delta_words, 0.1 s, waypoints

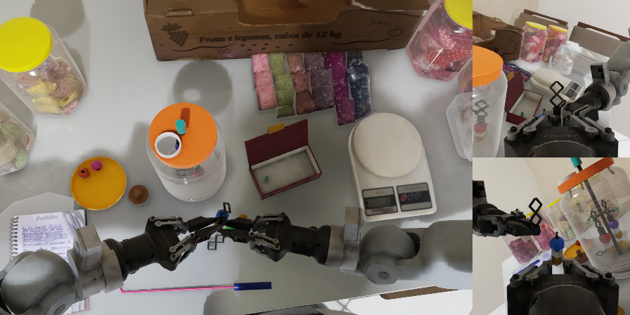R -23 866 163, -98 10 19, 22 49 85, 17. L -32 804 158, 84 37 39, 50 -26 -83, 12. Camera 980, 0 95 33, 100 0 0

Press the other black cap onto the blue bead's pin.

R right 0 tipaway 0 close 15 L right 7 down 1 away 21 tipaway 0 close 12
